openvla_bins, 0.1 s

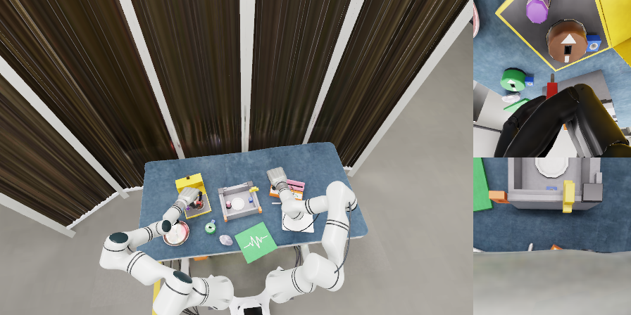R 183 140 1277, -26 58 77, -26 -81 52, 22, tips -17 98 107, -35 118 134, -30 86 77, -42 85 60, -61 80 54. L -194 237 1284, 52 58 63, 27 -81 52, 11, tips 8 95 106, 32 109 138, 31 83 84, 45 84 68, 61 80 58. Camera 1296, -3 -55 -83

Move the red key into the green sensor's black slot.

128 128 128 128 128 128 68 128 128 128 128 128 128 128 128 128 128 128 128 128 128 128 133 136 125 127 129 129 0 128 128 128 128 128 128 128 128 128 128 128 128 128 128 128
